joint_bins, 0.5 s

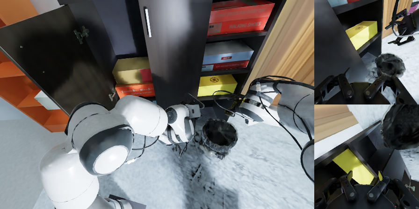R joints -15 20 20 -115 110 162 5, 718 -242 538, 73 39 -56, -69 44 -58, 89. L joints -15 21 -23 -128 -43 203 54, 626 -28 547, 70 -31 -64, -54 -81 -20, 90. Camera 48 2 1218, 64 25 -73, 24 -96 -12

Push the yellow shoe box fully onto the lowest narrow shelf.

128 128 128 128 128 127 128 255 128 128 128 128 128 128 128 255
